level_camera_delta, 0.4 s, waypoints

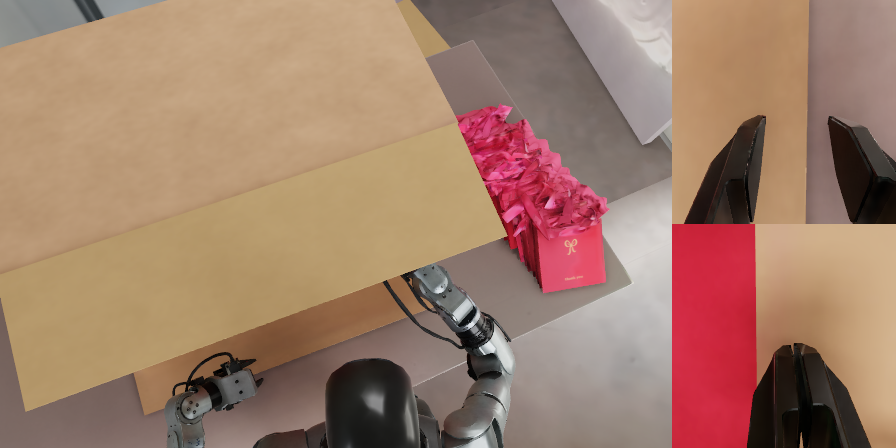R 51 816 347, -61 -30 74, 77 0 64, 0. L -168 1094 93, 61 67 42, 36 24 -90, 35. Camera 1117, -1 94 35, 100 1 0

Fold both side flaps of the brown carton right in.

R496507504497500498500 L500507499499499499502
